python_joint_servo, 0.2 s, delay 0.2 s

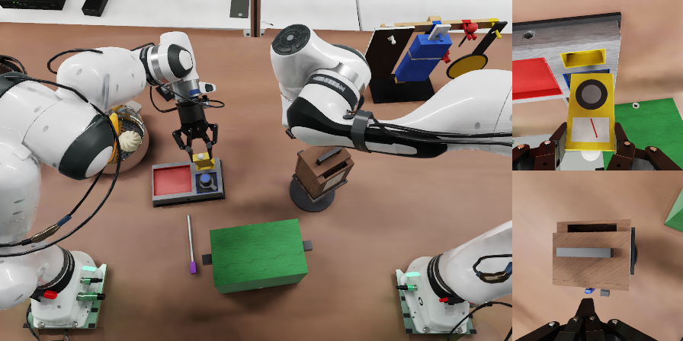R joints 28 -2 26 -116 -11 104 -157, 326 -151 306, 5 -26 -96, -58 78 -24, 0. L joints -60 34 34 -103 -46 86 -12, 335 160 139, -73 -19 -66, 14 -98 13, 51. Camera -151 -7 1105, 42 0 -91, 2 -100 1
right.servo_j([0.494, -0.039, 0.451, -2.021, -0.195, 1.814, -2.746])
right.gripper.move(0.000)
left.servo_j([-1.052, 0.600, 0.587, -1.805, -0.804, 1.502, -0.201])
left.gripper.move(0.051)

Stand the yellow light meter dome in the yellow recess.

left.servo_j([-1.046, 0.613, 0.581, -1.790, -0.792, 1.513, -0.205])
left.gripper.move(0.011)
